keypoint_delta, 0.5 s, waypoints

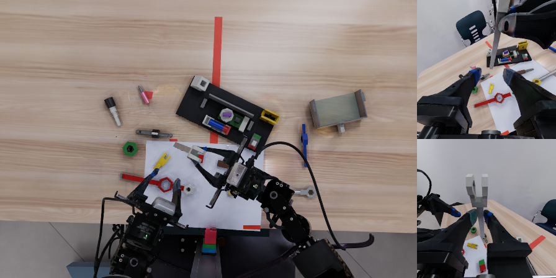R -31 974 41, -88 -13 46, 47 0 88, 12. L -87 1020 -9, 33 35 88, 86 28 -44, 44. Camera 1209, 0 100 7, 100 0 0

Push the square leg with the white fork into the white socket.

R500500500505500510494500489 L513513518505499499499491504
